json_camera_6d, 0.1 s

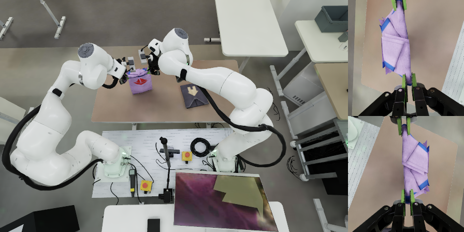R -153 -274 998, -55 28 79, -29 -95 13, 12. L -287 -232 977, 18 8 98, 29 95 -13, 12. Camera 1150, 0 -41 -91
{"right": {"position": [-0.153, -0.274, 0.998], "rotation": [-0.784, 0.163, -0.599, -0.294, -0.947, 0.127], "gripper": 0.012}, "left": {"position": [-0.287, -0.232, 0.977], "rotation": [0.940, -0.310, -0.143, 0.293, 0.948, -0.127], "gripper": 0.012}}

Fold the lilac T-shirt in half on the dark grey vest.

{"right": {"position": [-0.144, -0.315, 0.956], "rotation": [-0.777, 0.194, -0.598, -0.281, -0.958, 0.054], "gripper": 0.000}, "left": {"position": [-0.279, -0.273, 0.936], "rotation": [0.947, -0.289, -0.137, 0.284, 0.957, -0.057], "gripper": 0.000}}
